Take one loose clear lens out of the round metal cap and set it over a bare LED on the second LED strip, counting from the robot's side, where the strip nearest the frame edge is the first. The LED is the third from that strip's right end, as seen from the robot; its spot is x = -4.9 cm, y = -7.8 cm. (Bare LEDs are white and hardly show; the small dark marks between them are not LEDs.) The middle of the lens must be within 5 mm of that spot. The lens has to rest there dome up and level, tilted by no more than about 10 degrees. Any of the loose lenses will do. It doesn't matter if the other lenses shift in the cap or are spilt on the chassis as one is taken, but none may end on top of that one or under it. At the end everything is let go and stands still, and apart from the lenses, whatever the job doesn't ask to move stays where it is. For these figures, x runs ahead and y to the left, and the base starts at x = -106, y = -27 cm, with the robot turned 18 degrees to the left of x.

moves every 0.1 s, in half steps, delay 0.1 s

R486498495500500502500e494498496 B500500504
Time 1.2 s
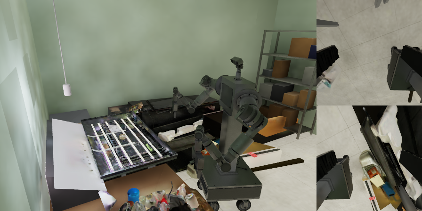C521 R546750827497600500494500600096e599734839 L571751562502600499491502600096e621735563 E500532

R450494478497496510500e481492483
R403484454492492521500e465484465
R363470433490490529500e450474450
R334452415489488535500e437464437
R319432402489486539500e429452430
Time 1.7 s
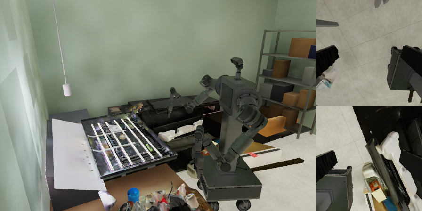C521 R522745817479598494488504599096e591729831 L571751562502600499491502600096e621735563 E500532

R313412394491484541500e427444428
R320394390493486544500e431436431
R336382391493486544500e439434435
R359380399495488540500e446434442
R388388413495490534500e455440452
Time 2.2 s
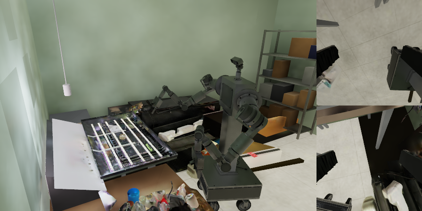C521 R475720789444581482474503596096e574715814 L571751562502600499491502600096e621735563 E500532

R419410436498492526500e469454466
R455446462499496516500e482472479
R485478485500498506500e495490492
R498496496
hold
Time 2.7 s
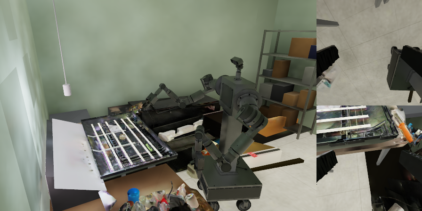C521 R460704777433571478469500595096e567706806 L571751561502600499490502600096e622735563 E500532

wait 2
B503503505
B505507511
B508510516
B510514519
B512515522
B512516523
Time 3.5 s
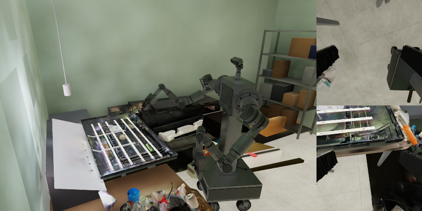C521 R457704771433571477467500594096e564706802 L573751558502600499488502599096e623735560 E500532

B512516524
B512517524
B512517524
B513517524
B513517524
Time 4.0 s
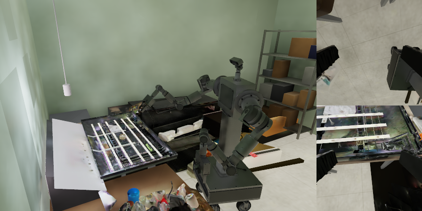C521 R452704755434571473462500593096e557706792 L578751548502600499483502599096e628735553 E500532

B513516524
B513516524
B512516524
B512516524
B512516524
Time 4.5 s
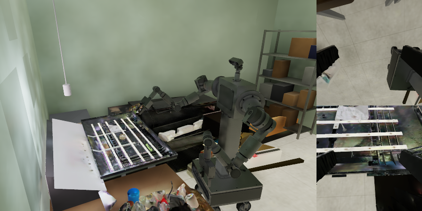C521 R446704739436571470458500591096e550706781 L583751538503600499479502598096e632735546 E500532

B513516524
B513516524
B513516524
B513517524
B513517524
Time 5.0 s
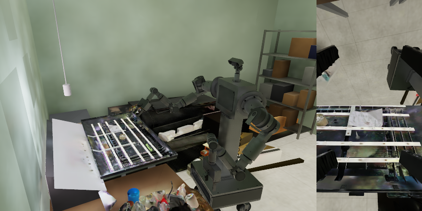C521 R442704722437571467453500588096e543706770 L589751529503600499474502596096e638735539 E500532

B513517524
B513516524
B513516524
B513516524
B513516525
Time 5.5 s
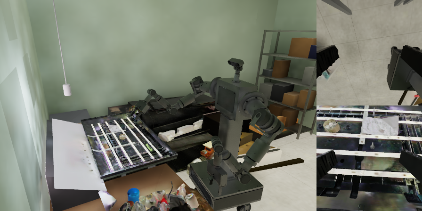C521 R439704706439571464449500586096e537706758 L595751520503600499469502595096e643735533 E500532

B513516524
B513516525
B512516524
B512516524
B510512518
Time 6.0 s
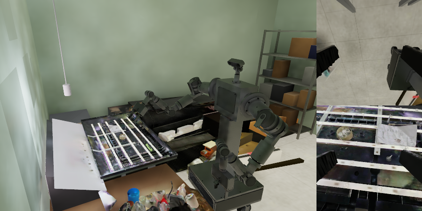C521 R436704689441571461445500583096e532706747 L602751511503600499464502593096e649735527 E500532

B508509513
B506505508
B504503505
hold
hold
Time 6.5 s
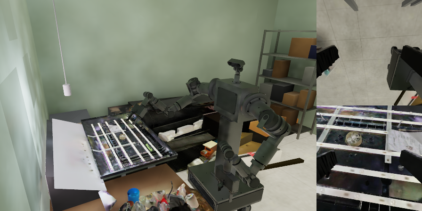C521 R435704679442571459442500581096e529706740 L606751507503600499461502592096e653735523 E500532

hold
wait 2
R488502497498502499500e500496494
R464508488496506499500e500482478
R442516472496508499500e501468460
R435528452496506499500e504454446
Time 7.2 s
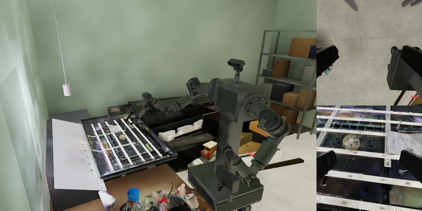C521 R429706677441570460445501583096e529703736 L606751507503600499461502592096e653735523 E500532

R446538431e507446440
R466542413501498498500e507442440
R487538402503492499500e508444447
R504528409504490501500e507454460
R508516441502492501500e505472476
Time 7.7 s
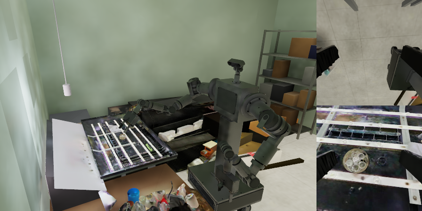C521 R419716658442571460444500583096e531691723 L606751507503600499461502592096e653735523 E500532

R505506476e502488490
R501500496
hold
hold
hold
R498504499500500500460
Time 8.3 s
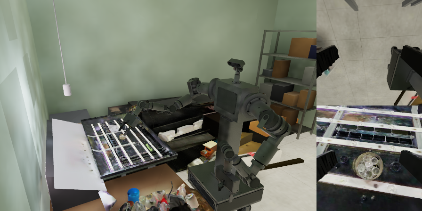C521 R420717652443571459441500581096e531688720 L606751507503600499461502592096e653735523 E500532

R498506499500500500460
R498510499500500500460
R497512501500500500460
R499514502500500500477
R500514500500500500492
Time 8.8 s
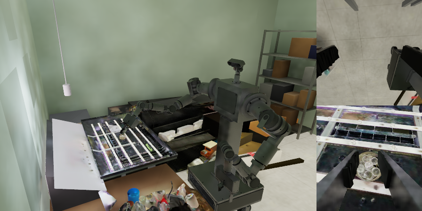C521 R419719652443571459441500581026e531688720 L606751507503600499461502592096e653735523 E500532

R500514500
R500512500
R500510500
R500510500
R500508500
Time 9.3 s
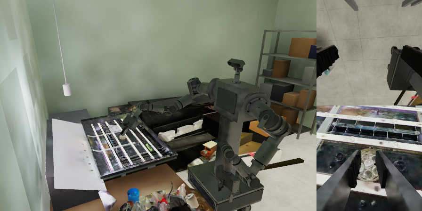C521 R419722652443571459441500581022e532689721 L606751507503600499461502592096e653735523 E500532

R500504500
R499502502500500500488
R499500502500500500488
hold
hold
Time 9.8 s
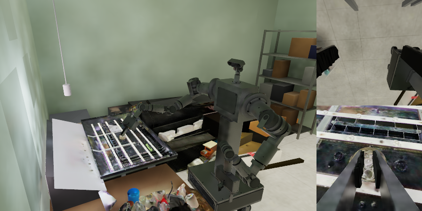C521 R419723652443571459441500581013e532689721 L606751507503600499461502592096e653735523 E500532

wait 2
R500496500500500500506
R500492500
R500484500
R500478500
R501474498
R501474498
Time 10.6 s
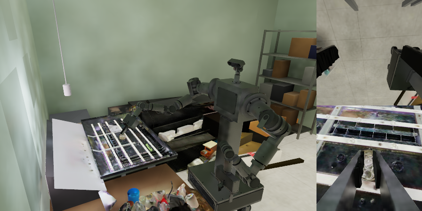C521 R419719652443571459441500581013e531688720 L606751507503600499461502592096e653735523 E500532

R500474500
R500474500
R498484499
R498494499
hold
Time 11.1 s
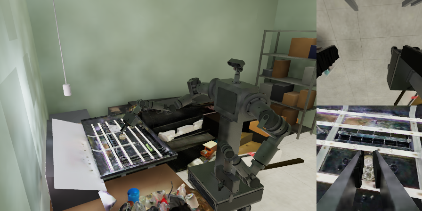C521 R419714652443571458441500581013e531686720 L606751507503600499461502592096e653735523 E500532

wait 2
R497502514500504500500e501506503
R487506553499508497500e501522513
R481512602499514497500e502542527
R477516644499520497500e504558538
R483518670499522497500e507566546
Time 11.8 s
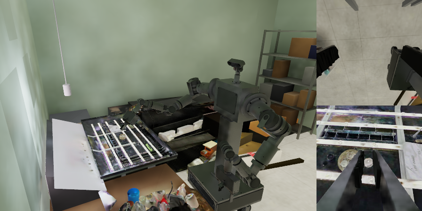C521 R416715667441571463448501585013e531692723 L607751507503600499461502592096e654735523 E500532

R494512681500522500500e511568552
R506508675501520503500e513566553
R515504655503518503500e513556548
R517502622504514502500e509542541
R514500572502508501500e505524526
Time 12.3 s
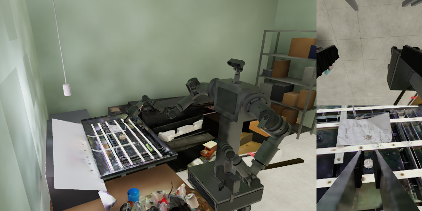C521 R417717710434571474464501593013e533707735 L607751506503600499461502592096e654735523 E500532

R506500528e503510510
R500500504
hold
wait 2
R500506500
R499514497
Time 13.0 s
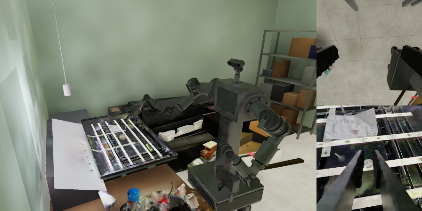C521 R418717717433571477467500594013e534710738 L606751507503600499461502592096e653735523 E500532

R497520497
R497524497
R499524497
R499524497
R500522500
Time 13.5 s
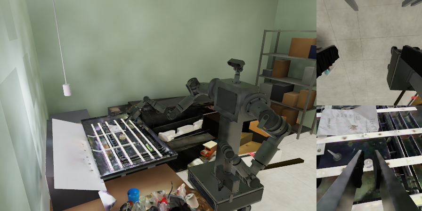C521 R417722717433571477467500594013e536712739 L606751507503600499461502592096e653735523 E500532

R502518501
R500514500
R500512500
R501508498
R501504498
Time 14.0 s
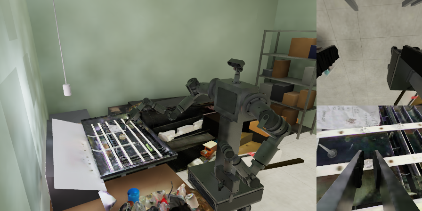C521 R417726717433571477467500594013e537714740 L606751507503600499461502592096e653735523 E500532

R500502500500500500514
R500502500500500500513
hold
hold
hold
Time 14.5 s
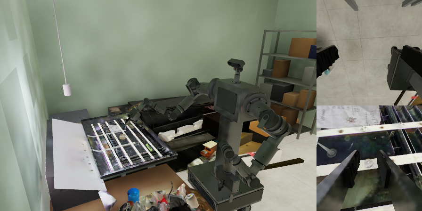C521 R417726716433571477467500594026e537714740 L606751507503600499461502592096e653735523 E500532

hold
R500494500
R500490500
R500480500
R500474500
R498472499
R500470500
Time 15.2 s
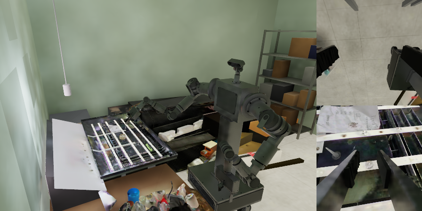C521 R418722716434571476467500594026e536712739 L606751507503600499461502592096e653735523 E500532

R499470502
R497472501
R498472499
R500470500
R499482502e491496507
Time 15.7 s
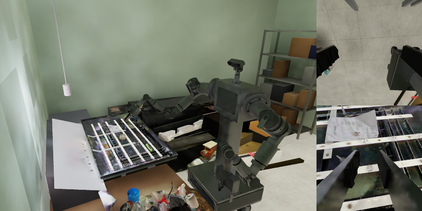C521 R418715716434571476467500594026e533709738 L606751507503600499461502592096e653735523 E500532

R499494502e494502509
hold
hold
hold
hold
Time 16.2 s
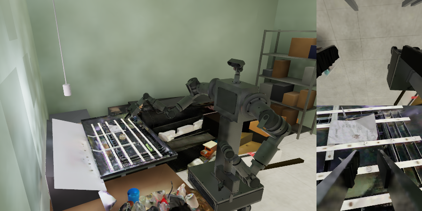C521 R418713716433571477467500594026e532708738 L606751507503600499461502592096e653735523 E500532

hold
hold
hold
hold
hold
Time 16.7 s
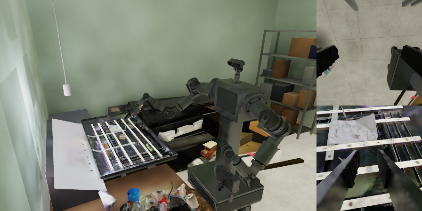C521 R418713716433571477467500594026e532708738 L606751507503600499461502592096e653735523 E500532

hold
hold
hold
hold
hold
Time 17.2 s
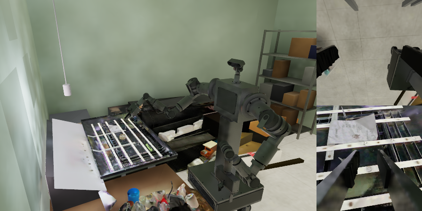C521 R418713716433571477467500594026e532708738 L606751507503600499461502592096e653735523 E500532

done
